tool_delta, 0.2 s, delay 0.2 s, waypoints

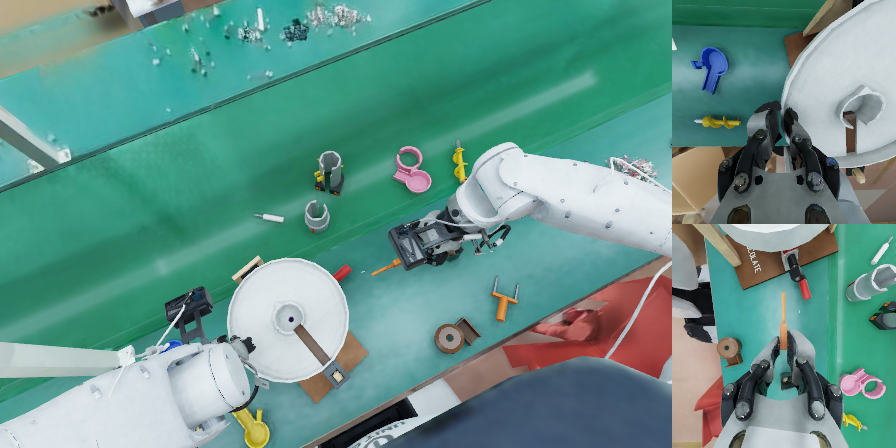R 134 746 190, -53 80 -28, -40 6 92, 9. L -185 759 27, -9 97 24, 89 -3 46, 4. Camera 910, 0 95 33, 100 0 0

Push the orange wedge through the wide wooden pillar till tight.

R512481506503500495491 L499500500500498500496
